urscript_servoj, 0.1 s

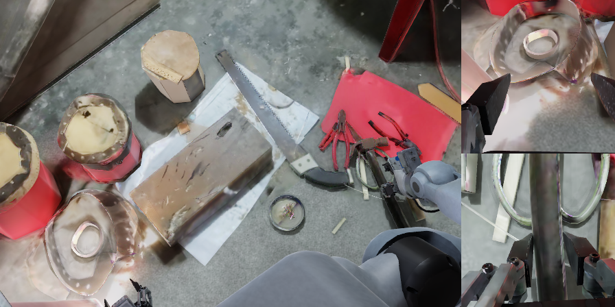R joints -109 34 31 83 68 -28 3, 139 -556 35, 20 -5 -98, -27 -96 0, 30. L joints 87 -41 16 -118 -43 -5 -55, 309 212 197, 79 7 -60, 9 -100 0, 74. Camera 88 35 1452, 27 -19 -95, -57 -82 0
servoj([-1.9022, 0.5996, 0.5481, 1.4414, 1.1904, -0.4813, 0.0484]) # right
rq_move(180) # right
servoj([1.5140, -0.7172, 0.2869, -2.0515, -0.7515, -0.0896, -0.9635]) # left
rq_move(69) # left

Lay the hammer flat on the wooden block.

servoj([-1.9125, 0.5962, 0.5577, 1.4503, 1.1949, -0.4825, 0.0508]) # right
rq_move(255) # right
rq_move(67) # left
